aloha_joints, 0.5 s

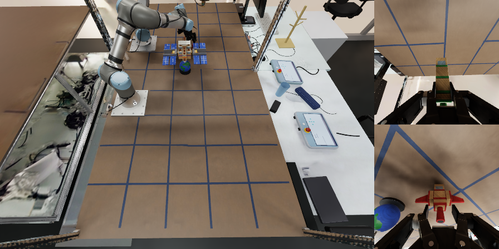R joints 140 -45 71 -114 -121 -84, 484 194 87, 35 -35 -87, 71 71 0, 57. L joints -70 -106 -97 -46 132 119, 591 630 294, 2 71 -71, -100 3 0, 32. Camera 434 -1131 991, -1 49 -87, 100 -1 -1
[-1.227, -1.857, -1.698, -0.799, 2.307, 2.079, 0.36, 2.452, -0.783, 1.239, -1.982, -2.114, -1.469, 0.65]

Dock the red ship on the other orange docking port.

[-1.227, -1.857, -1.698, -0.799, 2.307, 2.079, 0.00, 2.451, -0.780, 1.243, -1.989, -2.115, -1.470, 0.61]
